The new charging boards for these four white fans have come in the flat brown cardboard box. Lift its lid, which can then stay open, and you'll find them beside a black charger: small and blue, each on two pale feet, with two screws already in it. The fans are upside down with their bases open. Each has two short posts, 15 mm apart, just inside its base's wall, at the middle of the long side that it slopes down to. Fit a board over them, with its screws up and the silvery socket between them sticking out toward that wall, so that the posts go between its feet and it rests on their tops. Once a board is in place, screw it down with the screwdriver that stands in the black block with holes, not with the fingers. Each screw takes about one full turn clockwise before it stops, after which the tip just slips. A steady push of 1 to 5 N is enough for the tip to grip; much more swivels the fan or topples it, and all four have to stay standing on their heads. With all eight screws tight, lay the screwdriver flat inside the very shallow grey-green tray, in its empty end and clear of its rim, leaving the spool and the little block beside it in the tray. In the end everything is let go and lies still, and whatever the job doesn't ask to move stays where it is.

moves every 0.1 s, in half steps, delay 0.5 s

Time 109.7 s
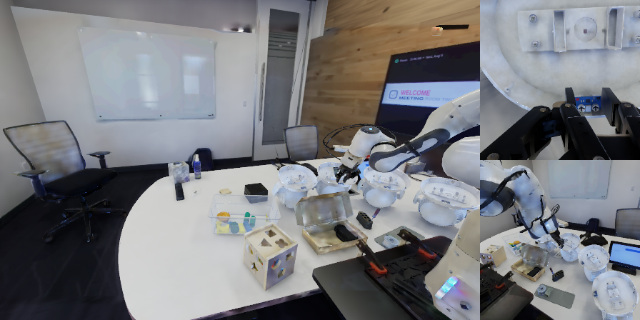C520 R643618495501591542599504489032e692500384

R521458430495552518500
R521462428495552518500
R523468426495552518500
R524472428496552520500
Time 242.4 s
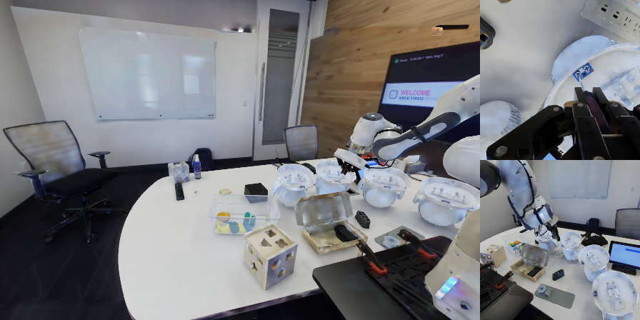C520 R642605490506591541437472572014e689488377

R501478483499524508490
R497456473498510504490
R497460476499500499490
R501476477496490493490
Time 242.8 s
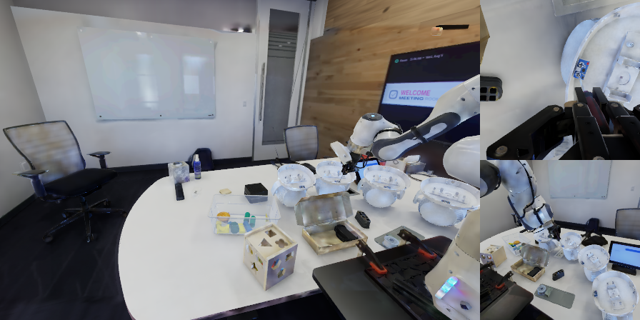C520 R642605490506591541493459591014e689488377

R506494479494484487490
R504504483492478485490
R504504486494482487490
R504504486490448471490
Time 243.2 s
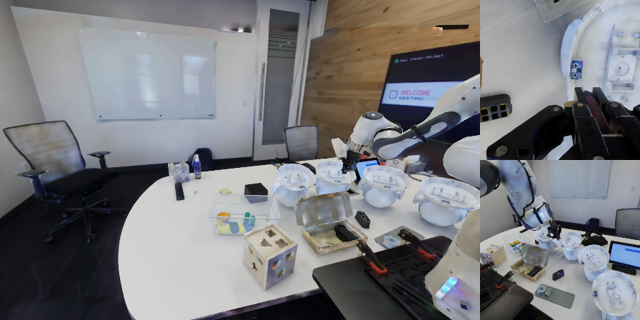C520 R641603491505591542510458590014e690488377

R504504486490412455490
R506502486488382441490
R506502486488370436490
R506502486487364434490
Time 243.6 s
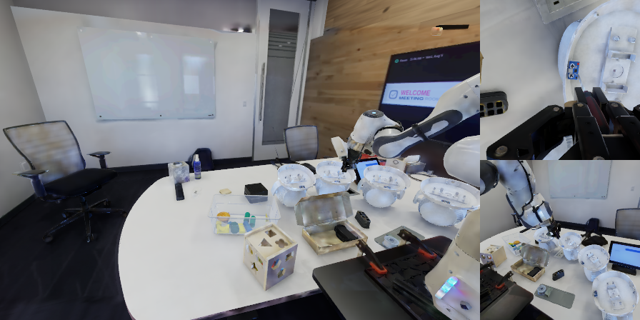C520 R641601491504590542504457590014e690487376

R508502488488360433490
R508502488487360431490
R508502488487358431490
R508500488487358431490
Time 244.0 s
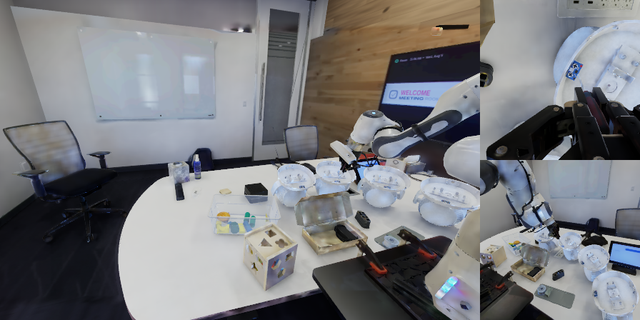C520 R641601490504591542459463583014e690487376

R508500488487358431490
R508500488490398450490
R508500491492438470490
R508500491493470483490
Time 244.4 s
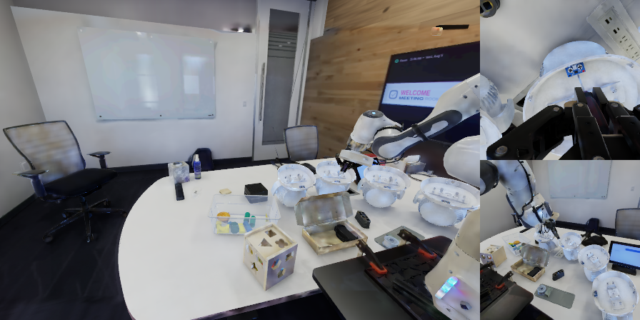C520 R641602490505591542407488536014e690487376

R508500491494484490490
R508500491496490493490
R508500491495494494490
R508500491496498496490
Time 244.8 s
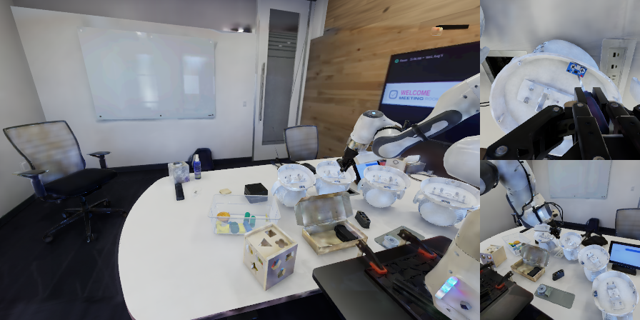C520 R641602490505591542404516476014e690487376

R506498492
R503496492
R500496494
R500496494
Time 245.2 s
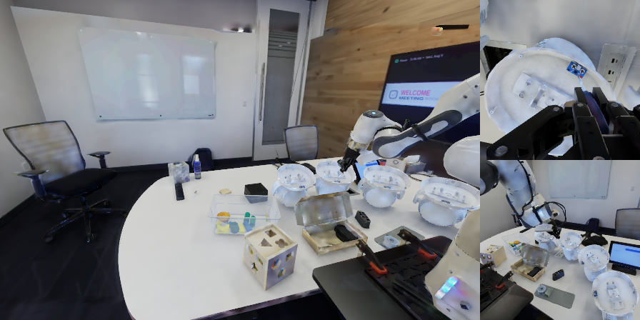C520 R641602490505591542408520467014e690487376

R499498496
R499500496
hold
hold
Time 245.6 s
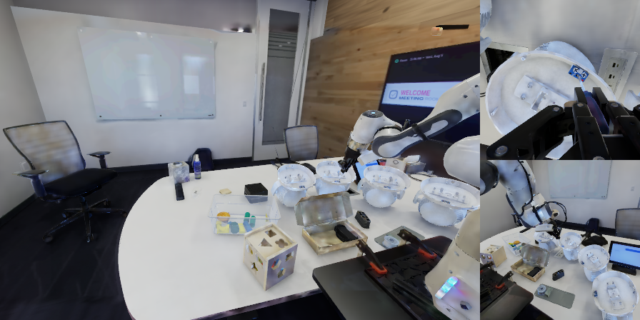C520 R642602489506591541408521466014e690487376

hold
hold
hold
R503504503e499500501
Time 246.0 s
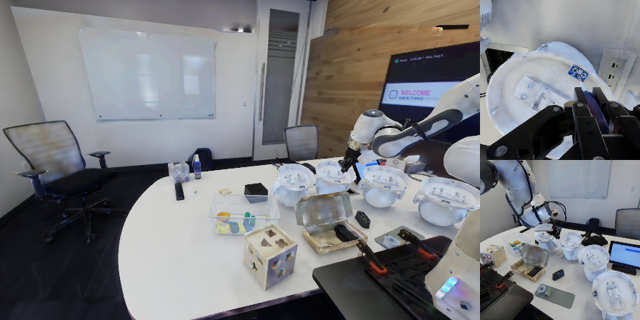C520 R642602489506591540408521466014e690487375

R505512506e498506507
R509518508e499508508
R507518507e499508508
R505514509
R499510511
R496508511
R496508511
R496508511
R496508511
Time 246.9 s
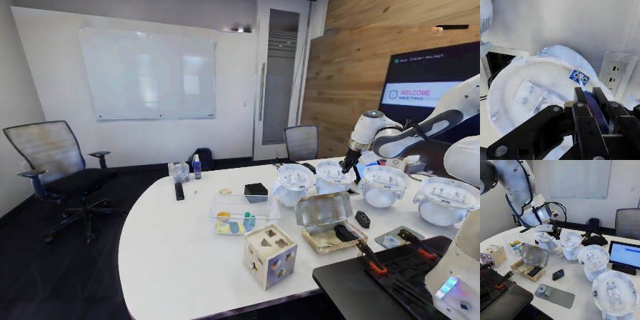C520 R643603488507592540408521467014e690487375

R498506513
R496502511
R497500508
R497500505
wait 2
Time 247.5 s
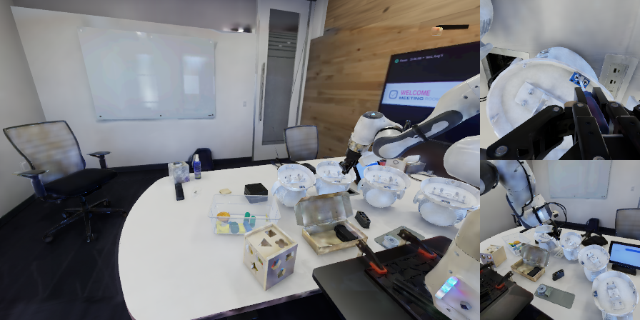C520 R643604489507592539409522466014e690488376

hold
hold
hold
hold
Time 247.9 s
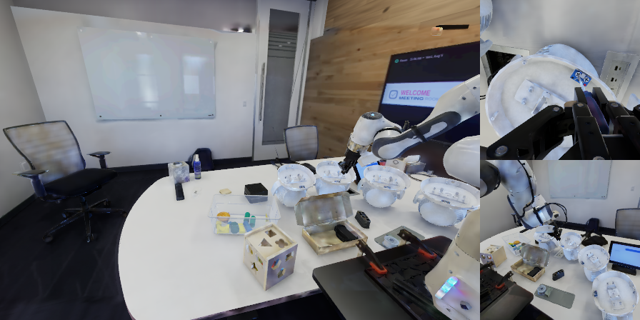C520 R643604490507591540408522466014e690488377

hold
R500502500
R501506501
R501506501
R500506503
R499502501
hold
R499502501502536517490
R499502501504572534490
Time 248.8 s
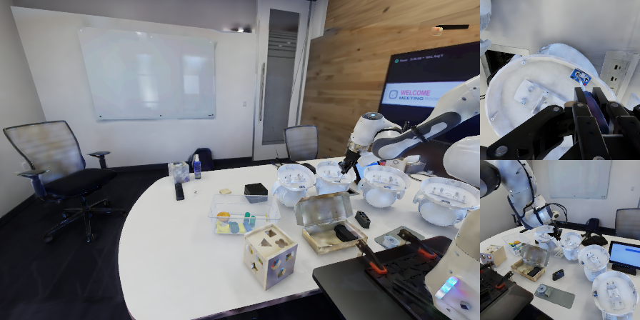C520 R643605490506591540408521466014e690489377

R499502501506598546490
R499502501507612550490
R500500500507618553490
R501500501508620554490
R501500501508620554490
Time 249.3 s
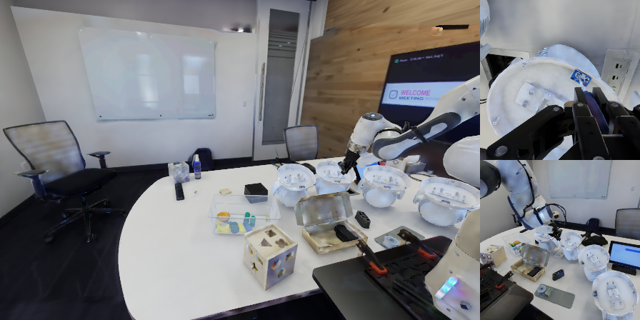C520 R643605490506591540403515480014e690489377

R501500501508620554490
R501500499508620554490
R501500499507622556490
R501500499507622556490
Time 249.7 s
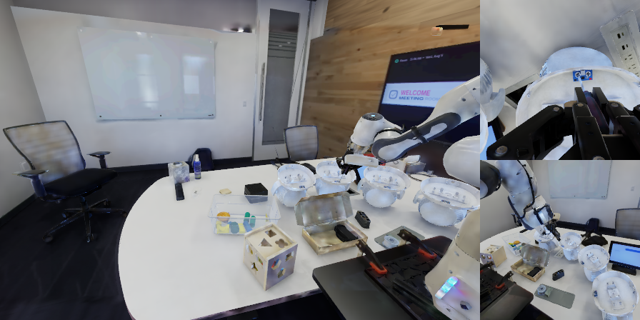C520 R642605490506591540405492531014e690489377

R501500499505622554490
R501502499505586539490
R501502499501550523490
R501478489501522510490
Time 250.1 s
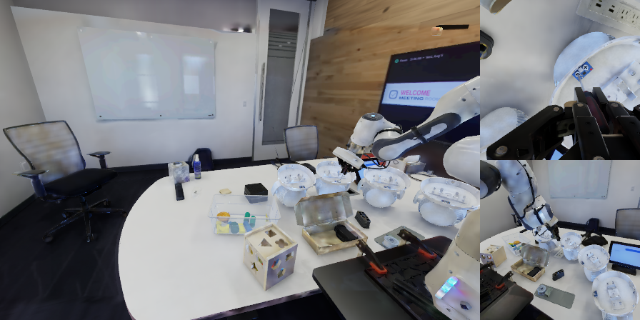C520 R643605490506591541447468579014e690489377

R499456477498510504490
R497460481497500500490
R500476482496492496490
R504496483494484490490
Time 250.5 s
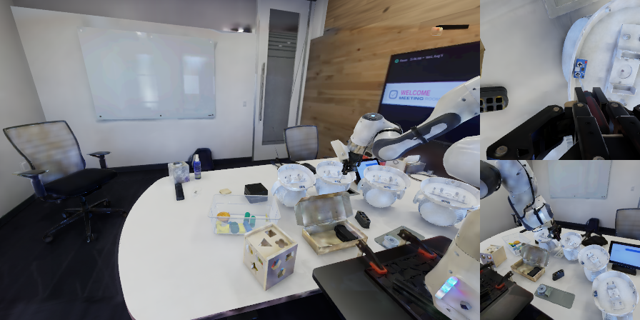C520 R643605491505591541503459591014e690489377

R502506485492480488490
R502508487492482488490
R502508487490444471490
R502508487489408454490
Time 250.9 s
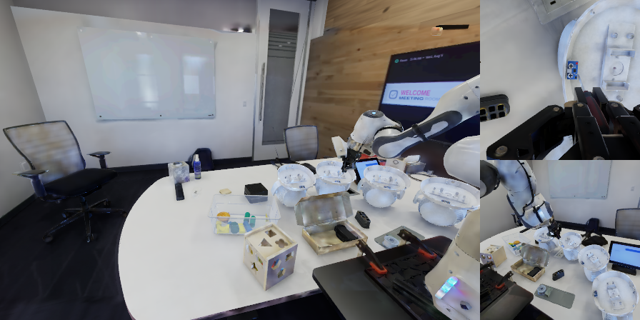C520 R641601492504590543509457590014e691488376

R504506489488384444490
R506504489490406455490
R506504489489400451490
R506504489489386446490
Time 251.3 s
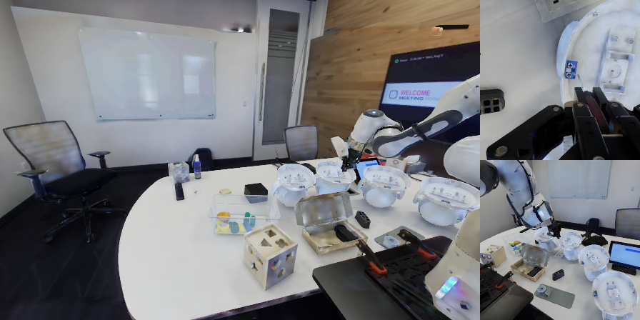C520 R641601491504590543499457591014e690488376

R506504489489374440490
R506504489490404453490
R508504491489398451490
R508504491489384446490
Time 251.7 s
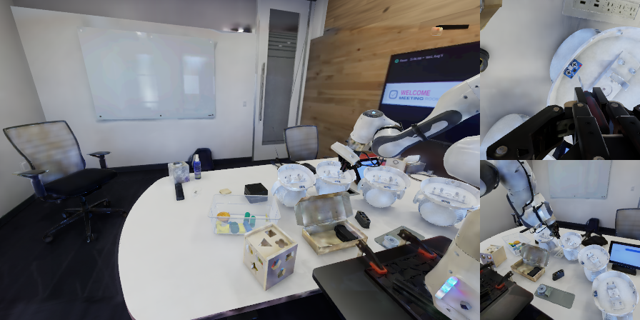C520 R641601491504591542443468575014e690488376

R508504491491410457490
R508504491493442471490
R506502492494470484490
R506502492495484491490
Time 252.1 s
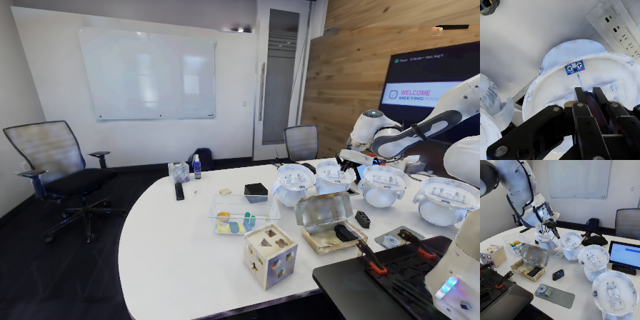C520 R641601491505591542407489534014e690488376

R506502492495492494490
R506502492496494496490
R506502492496496496490
R506502492495496497490
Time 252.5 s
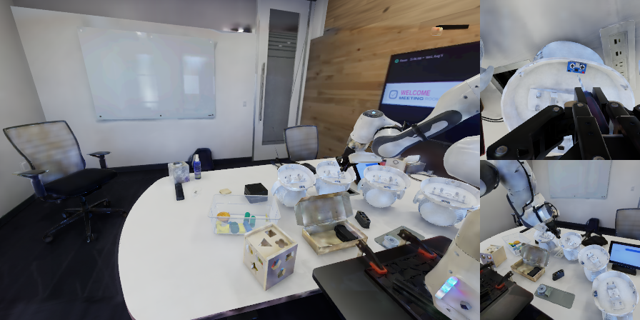C520 R641601491505591542400505500014e690488376

R506502492
R503500495
R502498496
hold
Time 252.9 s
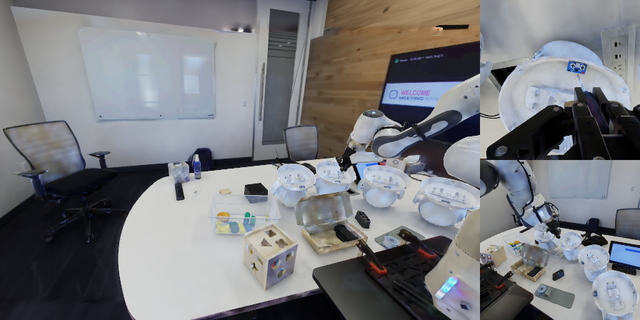C520 R641601491505591542400507496014e690488376

hold
hold
hold
hold
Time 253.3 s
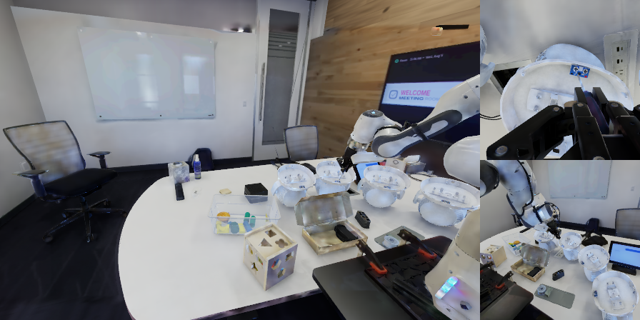C520 R642602490506591540401509494014e690488376

hold
R500502494500488494490
R501502492499474487490
R502500493498436470490
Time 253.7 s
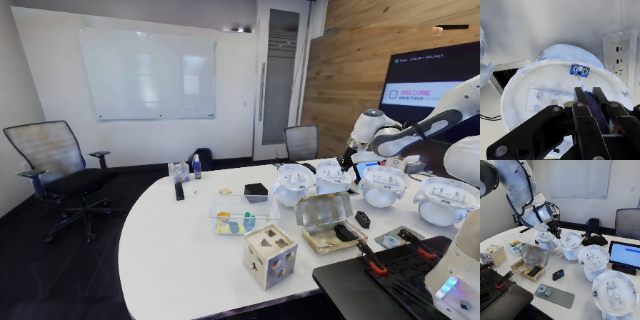C520 R642602490505592540400508494014e691488375

R502498496496402456490
R503498500495380446490
R504498502494368442490
R504498502497406457490
R503498500499444474490
R501498501499474487490
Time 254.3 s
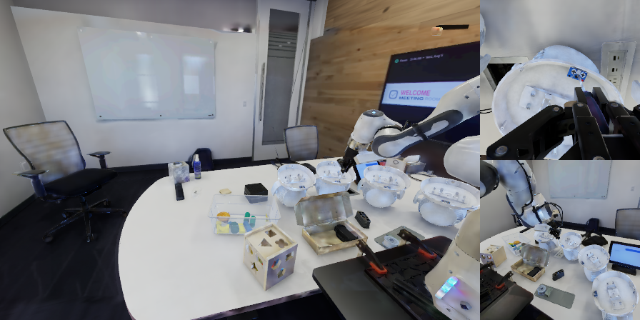C520 R641602489505592539404516475014e691488375

R501498501500488494490
R500498503500494497490
hold
hold
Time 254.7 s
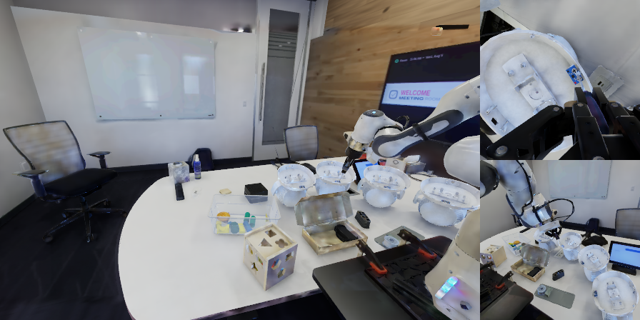C520 R642602489505592540438534429014e691488375

hold
R503504503e497500503
R504512507e492500509
R506518510e491502514
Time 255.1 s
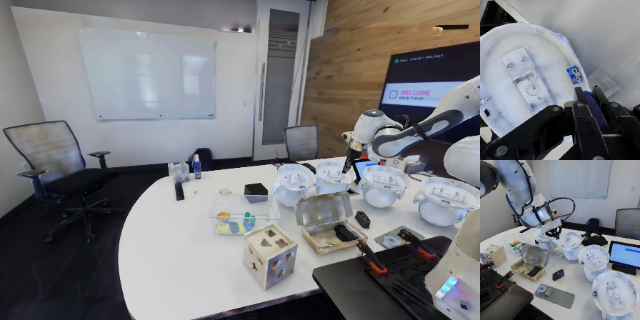C520 R642602489505592540446536424014e691488375

R506516510e491502514
R502512511
R496506514
R495504515
R495502515
R496502514
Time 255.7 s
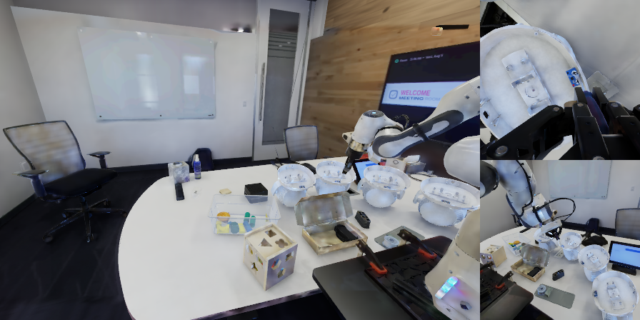C520 R643603488506592539446536424014e691488375

R496502514
R498500510
R500500506
hold
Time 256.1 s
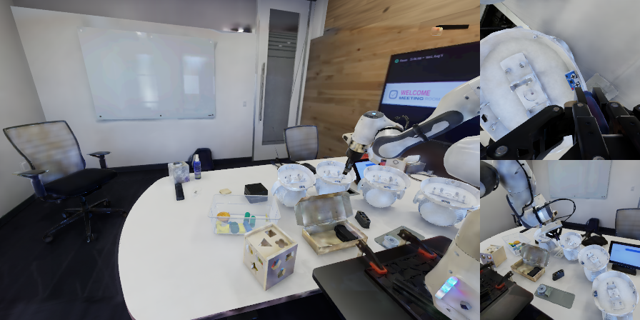C520 R643604488506592539446536424014e691489375

hold
hold
R502498496
R502498496
